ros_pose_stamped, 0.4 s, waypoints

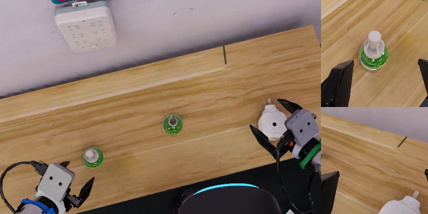R 274 -167 117, 72 58 -37, 62 -78 -1, 79. L 176 230 111, 63 -46 -63, -57 -82 3, 58. Camera 70 68 1067, 24 -1 -97, -6 -100 0
right_pose: {position: {x: 0.2735, y: -0.1669, z: 0.1168}, orientation: {x: -0.781, y: -0.272, z: -0.530, w: 0.190}}
right_gripper: {position: 0.0790}
left_pose: {position: {x: 0.1765, y: 0.2297, z: 0.1111}, orientation: {x: 0.863, y: -0.262, z: 0.409, w: 0.140}}
left_gripper: {position: 0.0579}

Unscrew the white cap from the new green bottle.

right_pose: {position: {x: 0.2791, y: -0.1699, z: 0.1220}, orientation: {x: -0.775, y: -0.278, z: -0.532, w: 0.196}}
right_gripper: {position: 0.0794}
left_pose: {position: {x: 0.1730, y: 0.2493, z: 0.1137}, orientation: {x: 0.867, y: -0.264, z: 0.402, w: 0.131}}
left_gripper: {position: 0.0577}
